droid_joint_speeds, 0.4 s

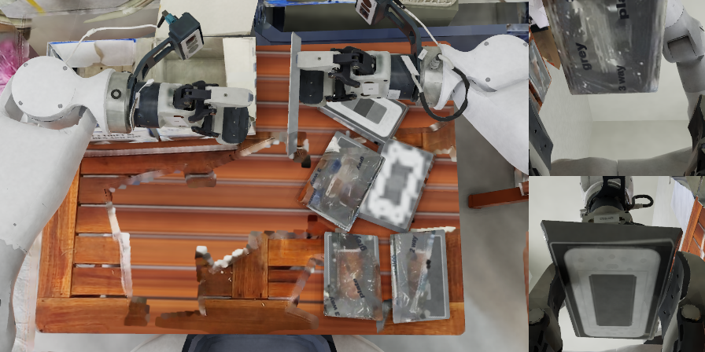R joints -23 -66 -21 -45 91 -33 65, 486 8 213, -1 100 -4, 1 -4 -100, 71. L joints 67 -70 -64 -61 -30 -16 -80, 428 64 220, 1 -100 -3, -3 -3 100, 104. Camera 166 31 988, 23 2 -97, 7 -100 0

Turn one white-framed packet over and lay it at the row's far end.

[-0.05, -0.04, 0.05, 0.09, 0.07, -0.01, 0.09, 0.77, -0.07, 0.04, 0.20, 0.07, -0.18, -0.07, 0.06, 0.18]
